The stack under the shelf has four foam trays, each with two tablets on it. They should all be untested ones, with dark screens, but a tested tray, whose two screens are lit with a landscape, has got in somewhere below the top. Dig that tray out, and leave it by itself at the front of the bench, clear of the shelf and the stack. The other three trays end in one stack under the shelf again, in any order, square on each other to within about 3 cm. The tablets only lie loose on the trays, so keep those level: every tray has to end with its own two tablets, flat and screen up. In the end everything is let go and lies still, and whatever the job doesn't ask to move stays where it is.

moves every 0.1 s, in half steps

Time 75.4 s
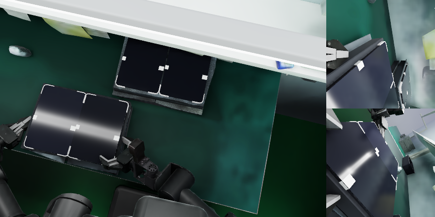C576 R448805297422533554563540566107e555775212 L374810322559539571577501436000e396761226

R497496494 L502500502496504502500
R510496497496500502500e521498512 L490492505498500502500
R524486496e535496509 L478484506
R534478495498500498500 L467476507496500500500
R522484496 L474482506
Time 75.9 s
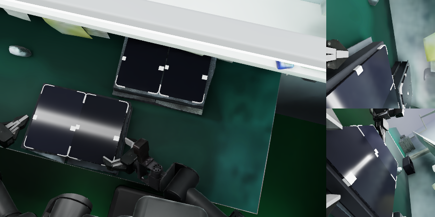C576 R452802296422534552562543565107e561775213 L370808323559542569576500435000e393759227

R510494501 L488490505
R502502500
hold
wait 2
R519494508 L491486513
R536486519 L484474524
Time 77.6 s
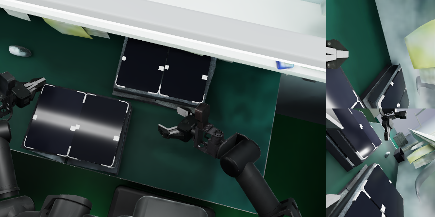C576 R503787323421533551561544566107e589763222 L393792356557554563574500433000e390755242

R622488575e527474530 L623516569493506507500
R618492575e519476532 L627522566495506507500
R605502572500500500500 L628530562495506507500
R599510571 L628534558494506505500
R587524568 L619534553494504505500
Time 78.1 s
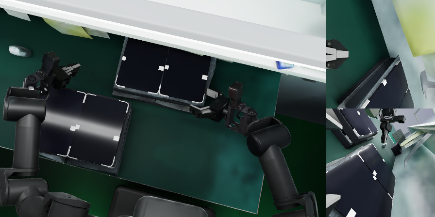C576 R529788340421533551561544566107e593757231 L422799372555560558572500431000e399758256

R574534563 L613536550496504504500
R549544554 L603532545
R537546551 L592532538496502502500
R518544539 L571526529
R509538533 L558520523
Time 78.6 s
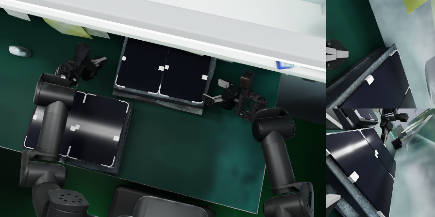C576 R540798352421534551561544566107e589754242 L444807382554563555571500430000e410761267

R502522518 L529512511
R501508506 L512506503
hold
hold
hold
R494508501 L516498499
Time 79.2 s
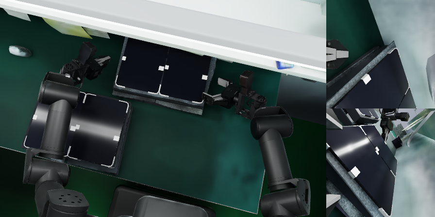C576 R540801354421534551562544566107e586754245 L446808382554563555571500430000e413761268

R490516503 L528496495
R474520504 L539504490
R465520507 L541516488
R461510508 L543516486
R463502508 L541506488500502498500
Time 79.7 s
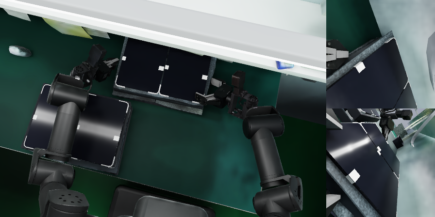C576 R534804355421534551561544566107e582755247 L455809381554563556571500430000e416763267

R470494505502498502500 L535498491500504496500
R474488500502496504500 L529498491500506496500
R480482502502496504500 L529492493499506494500
R480474506504496504500 L530484495501506494500
R480464506508496503500 L530474497503506494500
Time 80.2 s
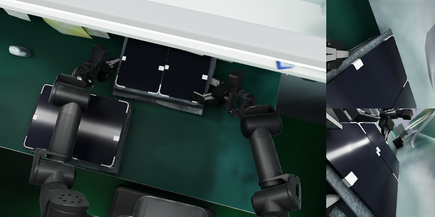C576 R532804356421534551562543566107e581755247 L456808381554563556571500430000e417764267

R480458504510496503500 L530464497507506493500
R478458502510496503500 L528462497509506493500
R476462500508496503500 L526466496507506493500
R478470498506496503500 L526474496505506493500
R478476500505496506500 L526480496503506494500
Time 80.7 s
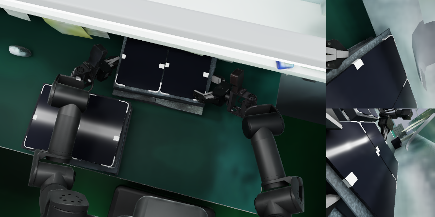C576 R533799356422532553562539568107e583755245 L456804381555560558571502430000e416764265

R478482500503496506500 L526484496503506494500
R478480500503496506500 L526484498503506494500
R476480500505496506500 L526484498503506494500
R476480500504496504500 L526484498501506494500
R476480500504496504500 L526486496501506494500
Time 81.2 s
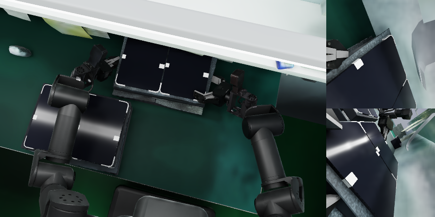C576 R533799356422532553562540567107e583755245 L456804381555560558571503430000e416764265

R476480500504494504500 L526486496501506494500
R478482500504494504500 L526486496501506494500
R478480500505496506500 L526486496501506494500
R476480500505496506500 L526486496501506494500
R476480500503496506500 L526486496501506494500
R476480502504496504500 L526486496501506494500
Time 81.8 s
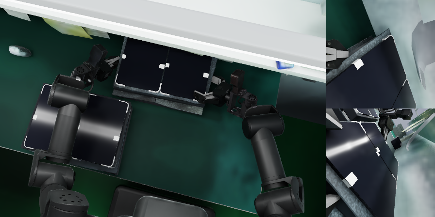C576 R533800356422532553562540568107e583755245 L456804381555560558571502430000e416764265

R476480502504496504500 L526486496501506494500
R476478502504496504500 L526486496501506494500
R476478502504496504500 L526486496501504494500
R476480500505494506500 L526486496501504494500
R478480500505496506500 L526484498503506494500
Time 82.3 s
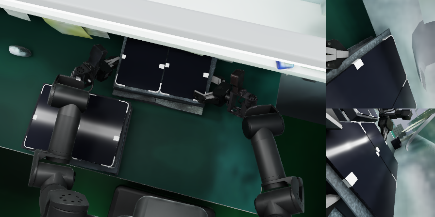C576 R533799356421532553562540568107e583755245 L456804381555560558571502430000e416764265

R478480502504496504500 L526484498503506494500
R476480502502496504500 L526486496502506496500
R464466503502496504500 L514474499502506496500
R452452506504496504500 L504460502502506496500
R438436504507494505500 L488442503503506494500
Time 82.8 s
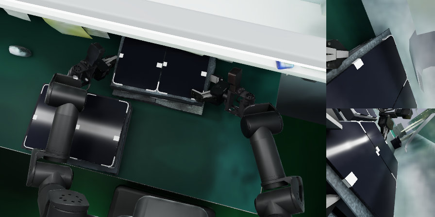C576 R530796357422533553563540567107e583755245 L453801381555561558571502430000e414763265

R430430501505494506500 L480434500503506494500
R414426488505494506500 L465434487505504491500
R403428477505494506500 L456438476505504491500
R389436456505494508500 L442450459507504491500
R382444443503494508500 L435456448509504489500
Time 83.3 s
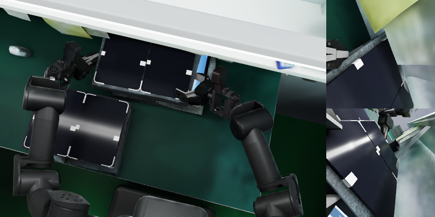C576 R513785352423533554563539567107e582757242 L437789377556557560572502431000e405761259

R372452426503492508500 L425466431509504487500
R368456416503492508500 L420470421509502487500
R362464402503494508500 L414480414511502487500
R360472395501492508500 L413484410511502489500
R361478388501492508500 L413492404511502489500
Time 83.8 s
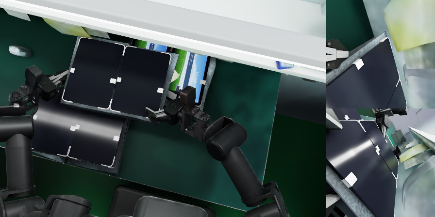C576 R487781333423533554564539567107e575766233 L411786357558547566574503433000e396761238

R363480386501492508500 L414494402511502487500
R365484386501492510500 L417502403509502487500
R369486388501492510500 L419506405507502489500
R377488393499492510500 L427508412507502491500
R386488398499492510500 L432512418505504493500
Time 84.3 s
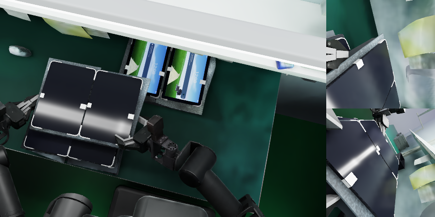C576 R464784313423533554564539567107e565772222 L388787337559540570576502435000e395760222

R399492411501492508500 L447514429504506496500
R408492418501492508500 L454516438
R428494438501494510500e483504490 L473518452502506498500
R441498449499494510500e492502499 L487520465
R463506467501494506500 L506520481500506498500
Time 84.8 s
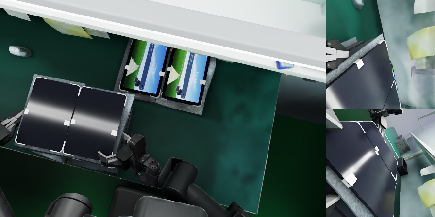C576 R449789298422532554563540567107e560774217 L373794323558539571577502436000e394758219

R472506477501494506500 L515522491500506496500
R482504484496494504500 L520518496498506498500
R487504485494494503500 L518516496496506498500
R495496492496498502500e511496515 L508502499496504500500
R506498497e517494514 L498498502496502500500
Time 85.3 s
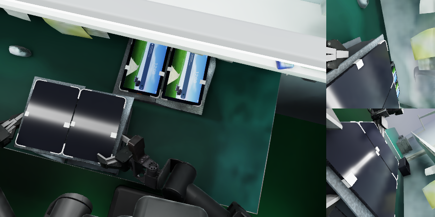C576 R448791297422533553562542566107e561774218 L373796322558540571577501436000e394758219

R520488494498498500500 L484488505496502502500
R531478493496500500500 L471478507496500502500
R522482500 L476482504
R510494501 L490492501
hold
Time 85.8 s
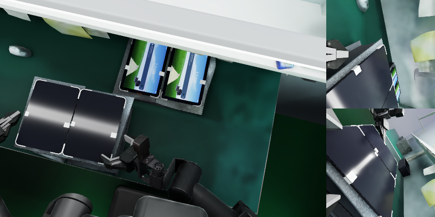C576 R452788296421533552562543566107e565773218 L369793324558542570577501436000e392756221

hold
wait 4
R511494507 L491488515
R521486512 L485478530498502502500
R542482524 L495462549501506506500
R555484531500502500500 L507456558499508510500
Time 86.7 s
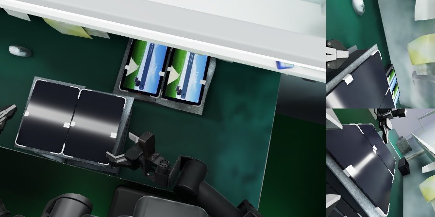C576 R458786299421534551562544565107e569772218 L367788330558544568576501434000e388753226

R570492542 L522454566497512514500
R579494547500502498500 L535450573500516518500
R592502556500504496500 L554458579500518522500
R598502559 L566464580498518524500
R606512562500504498500 L580476581496522526500
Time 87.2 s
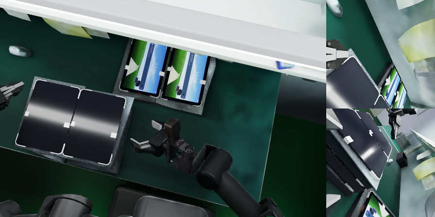C576 R476786309422535552563544564107e580768220 L376779346558554561567511426000e383748237

R611516566500506496500 L588486580497524528500
R613518570500506496500 L597506575497524530500
R613518570500506498500 L603520573497524530500
R615524572498506496500e523482514 L609538566497526530500
R613528572498506496500e516484517 L610548562497526530500
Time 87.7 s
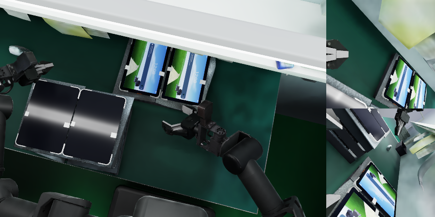C576 R507792326425538554566544561107e590762224 L401783366551572546543525413000e383741256

R607530572500506498500 L612562554497524528500
R603534571500504498500 L611568552497522528500
R597538567498504496500 L611574548496520524500
R591538568498506496500 L611576544498520522500
R572540564 L602576539498518518500
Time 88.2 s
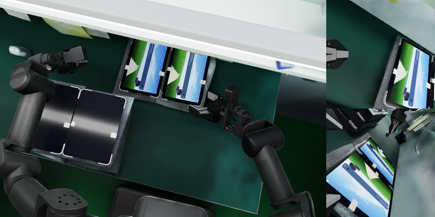C576 R531802343428540556569544558107e591758232 L426802378540585536521529407000e397745273

R560546559 L596574533498516516500
R543548550e464496548 L581568529499510514500
R533546547500502498500e458496548 L575562525499508510500
R516536539 L560550518501506506500
R511530533 L547538514
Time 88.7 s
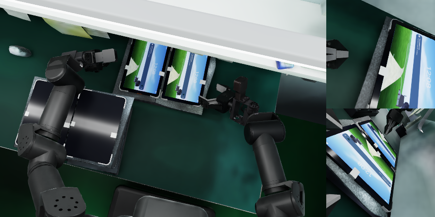C576 R540813354429541557570543557107e584756243 L444817384534588532512530405000e413748283

R501518516 L525520506
R499506506 L510506503
L502500504
hold
R496498500 L506500499
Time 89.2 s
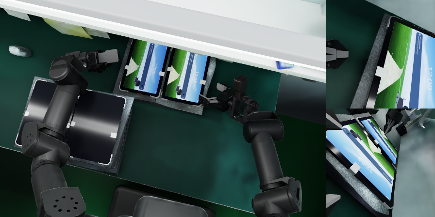C576 R541815355429541557570543556107e581756245 L445819384534588532512530405000e415749284

R496498500 L504498502
L504500500
L502500500
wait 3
R488508501502496504500 L514502499
R478516500507490507500 L524502498
R468524503505494506500 L535510493
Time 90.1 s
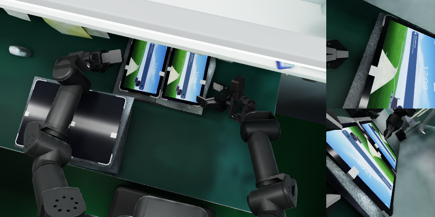C576 R538815355425537555566543561107e578755248 L448819384534588532511530405000e416749284

R469526507 L537516490
R463512508 L539514488498502498500
R464502505 L539504490
R472494505500498502500 L531496493500504498500
R470488501502496504500 L530496495500506496500
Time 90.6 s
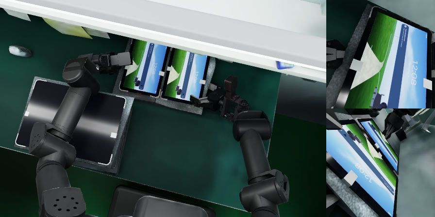C576 R532818357425537556567543561107e573755251 L456821383534588532511530405000e419751284

R472482505504496504500 L524490498501504494500
R472474507504496504500 L524486500501504494500
R472466505506494503500 L526474500503504494500
R474456504510494503500 L526466500507504493500
R476458502510496503500 L530462501509506493500
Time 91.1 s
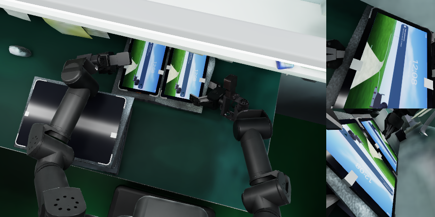C576 R531815357426536556567541562107e574756250 L456818383534587534511532406000e417752283

R474462500509496505500 L530466499507506493500
R474472500507496505500e510496499 L528474499503506494500
R476478502505496506500e506494503 L530480499503506494500
R476482500504494502500 L530484499501506494500
R476482502504496504500 L530484499501506494500
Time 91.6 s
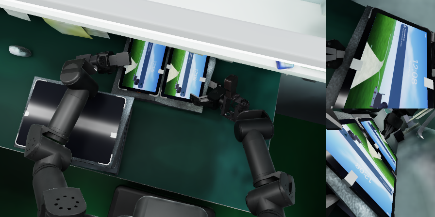C576 R531813357426535557567540563107e577755249 L456816383535587536511534407000e416752282

R476482502504496504500 L528484499501506494500
R474482502504496504500 L528486499501506494500
R474482500504496504500 L528486499501506494500
R474482500504496504500 L528486499501504494500
R474482500502494504500 L528486499501504494500
R476482502502494504500 L530486499501506494500
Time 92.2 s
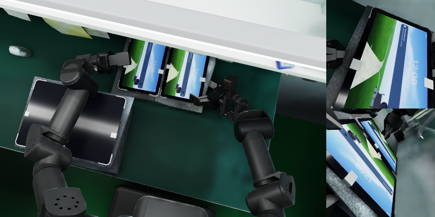C576 R531813357426535557567540563107e577756248 L455817383535587536511534407000e416752282

R476482502504496504500 L530484499503506494500
R476484502504496504500 L530486499501506494500
R474482500505496506500 L528486499501506494500
R474482500505496506500 L528486501501506494500
R474482500503496506500 L528486501501506494500
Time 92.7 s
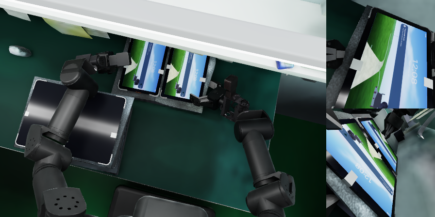C576 R531814357426535557567540563107e577756248 L456816383535587536511534407000e416752281

R474480502503496506500 L528486501501504494500
R476480502504496504500 L528488499501504494500
R476480504504496504500 L528488499501504494500
R476480502504496504500 L530488497501506494500
R494472501504496504500 L548478496501506494500
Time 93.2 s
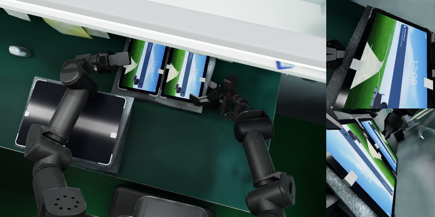C576 R531813357426535557567540563107e577756248 L455816383535587536511534407000e416752282

R510464497503496506500 L566468492501506494500
R535460489503496506500 L589462484501506494500
R547458484504496504500 L600464477501506494500
R558458472504496504500 L611464463501506492500
R561460464502496504500 L616466455501504490500
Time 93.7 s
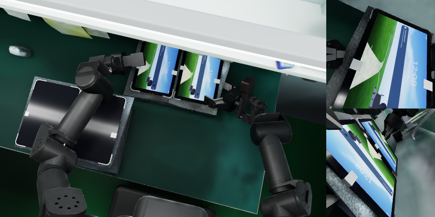C576 R547807352426535557567540563107e589754241 L471810378535586536513534407000e420756280

R561464448502496504500 L617470439499502488500
R560466436505496506500 L615472425499500486500
R553472421503496506500 L610476407496498482500
R548476409 L605480396496498480500
R536482396e542498396 L593484383496496480500
